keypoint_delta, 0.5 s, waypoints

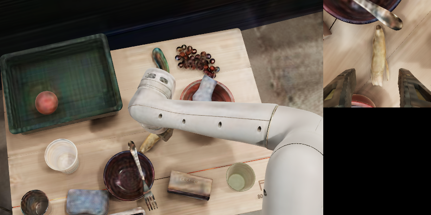R -15 1235 391, 0 100 1, -77 0 64, 65. Camera 1331, 0 94 34, 100 0 0

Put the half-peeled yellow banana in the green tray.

R496530499501499500500500499
